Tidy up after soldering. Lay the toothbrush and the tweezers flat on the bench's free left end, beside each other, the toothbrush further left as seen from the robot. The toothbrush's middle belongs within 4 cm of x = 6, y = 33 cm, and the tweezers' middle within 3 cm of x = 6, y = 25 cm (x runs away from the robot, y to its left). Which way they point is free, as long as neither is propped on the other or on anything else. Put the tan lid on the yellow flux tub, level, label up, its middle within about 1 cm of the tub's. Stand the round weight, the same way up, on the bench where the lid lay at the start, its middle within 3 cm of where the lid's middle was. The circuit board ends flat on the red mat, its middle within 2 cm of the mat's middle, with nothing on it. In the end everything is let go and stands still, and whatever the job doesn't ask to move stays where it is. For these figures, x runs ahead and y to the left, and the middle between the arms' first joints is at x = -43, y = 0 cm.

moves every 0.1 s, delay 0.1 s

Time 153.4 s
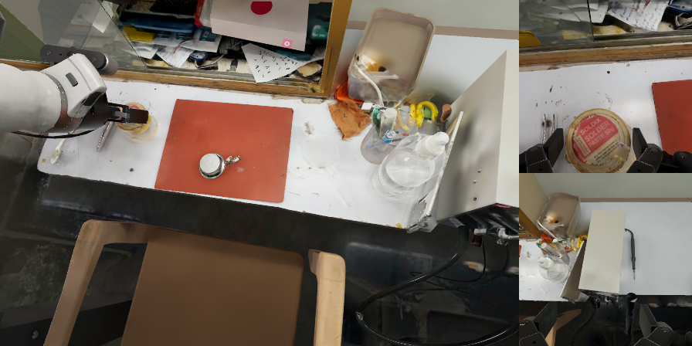C572 R577555255508588547598502481089e539507109 L409640328510591541597500477081e333499264

L500500501
hold
hold
hold
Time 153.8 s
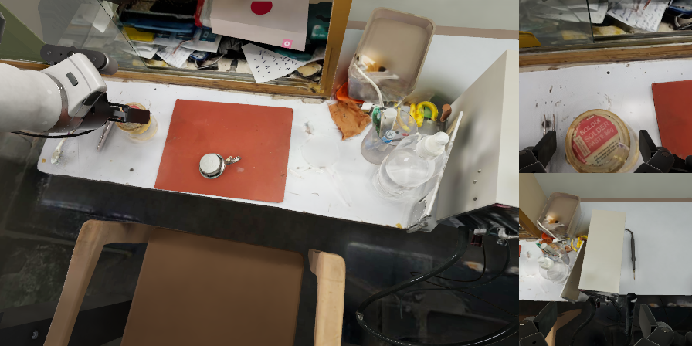C572 R577555255508588547598502481089e539507109 L409640328509591541597500477089e334499264

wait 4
L500493498
L500485496
L503474491
L505468487
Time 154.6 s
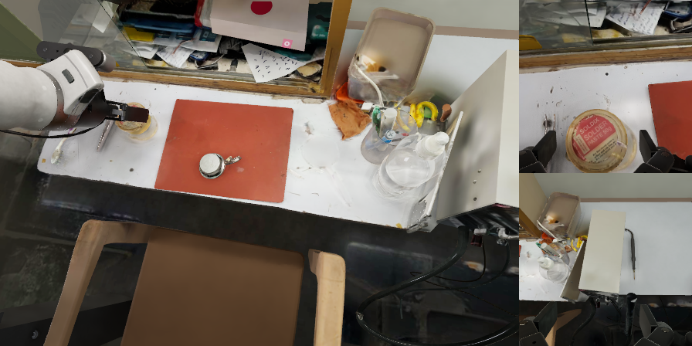C572 R577555255508588547598502481089e539507109 L410636327510591541597500477089e333497261

L508472485
L509477485
L505489491
L500497497
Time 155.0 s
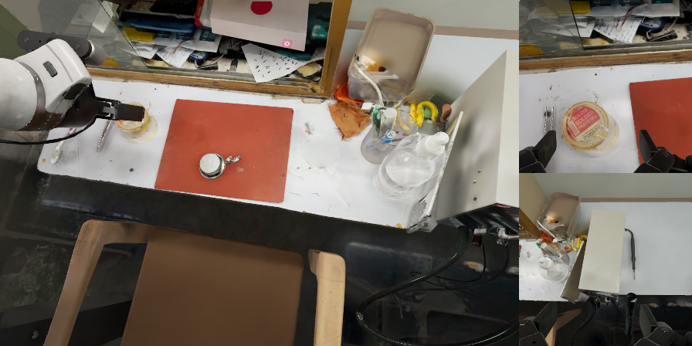C572 R577555255508588547598502481089e539507109 L414626322510591541597500477089e332491254

L497501501
hold
hold
hold
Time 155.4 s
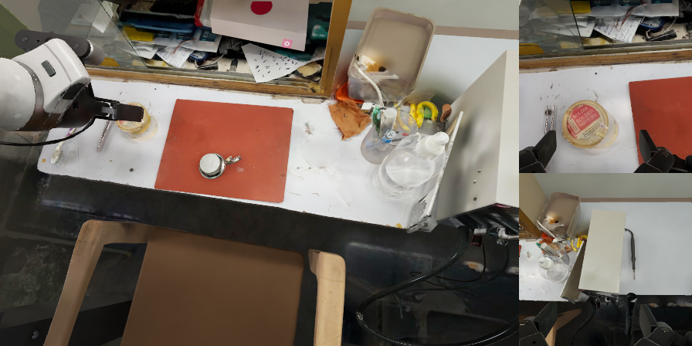C572 R577555255508588547598502481089e539507109 L414626321510591541597500477089e332491254

L507507493500506501500e500504506
L526521475498519504500e501515522
L551532454495534505500e499531542
L569526446496541502500e494543554
L573505453499540497500e488547551
